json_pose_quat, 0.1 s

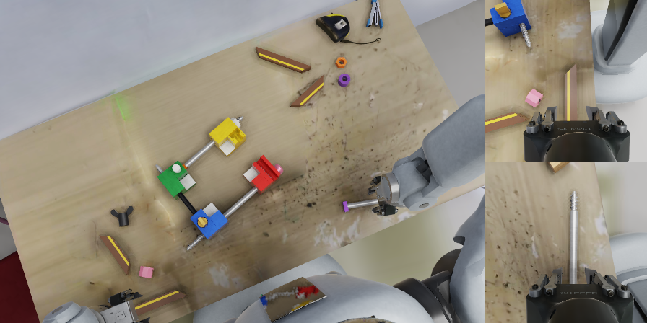R 164 -326 23, 1 0 -100, -97 25 -1, 38. L 164 280 73, -1 -26 -97, -100 5 0, 49. Camera 145 41 1239, 20 -9 -98, -42 -91 0
{"right": {"position": [0.164, -0.326, 0.023], "rotation": [0.004, -0.611, 0.792, 0.000], "gripper": 0.038}, "left": {"position": [0.164, 0.280, 0.073], "rotation": [0.095, 0.684, -0.717, 0.090], "gripper": 0.049}}

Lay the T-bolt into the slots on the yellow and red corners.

{"right": {"position": [0.164, -0.325, 0.018], "rotation": [0.004, -0.611, 0.791, 0.000], "gripper": 0.039}, "left": {"position": [0.164, 0.281, 0.073], "gripper": 0.050}}
